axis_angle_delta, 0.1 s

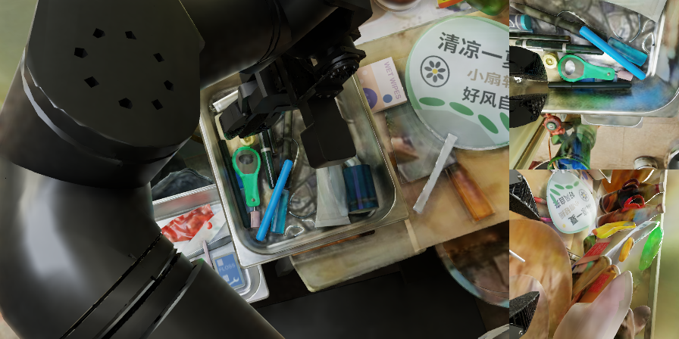R 267 -438 278, 75 32 -58, 39 -92 -2, 92. L 419 249 90, -3 42 -91, -6 91 42, 15. Camera 167 290 757, 27 -8 -96, -24 -97 1

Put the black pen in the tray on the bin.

left position: 0.0 -0.3 -0.5; rotation: 0.51 -0.07 -0.86 0.2; gripper: 1.6
